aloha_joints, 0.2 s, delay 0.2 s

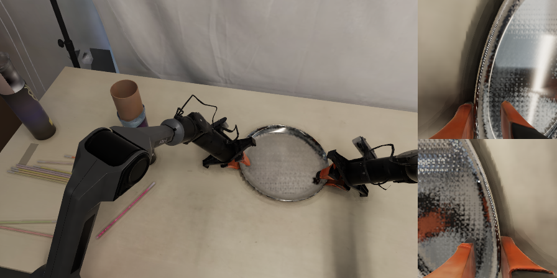R joints -12 130 -75 55 55 -31, 424 -223 19, 18 63 -76, -21 -73 -65, 20. L joints -23 133 -87 -58 40 6, 428 6 18, 15 -61 -78, 20 -75 63, 19. Camera -24 16 725, 59 11 -80, 19 -98 0
[-0.395, 2.314, -1.525, -1.005, 0.695, 0.105, 0.19, -0.211, 2.264, -1.313, 0.960, 0.955, -0.545, 0.20]

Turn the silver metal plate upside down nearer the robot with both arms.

[-0.387, 2.323, -1.511, -1.027, 0.698, 0.140, 0.00, -0.212, 2.277, -1.312, 0.935, 0.955, -0.536, 0.00]
